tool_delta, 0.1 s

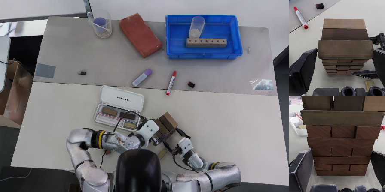R 103 1050 241, -63 15 76, 77 1 64, 70. L 56 951 245, 67 51 54, 63 -1 -77, 69. Camera 1086, 0 93 37, 100 0 0

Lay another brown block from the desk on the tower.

R500500500500500500487 L497499504500500500488
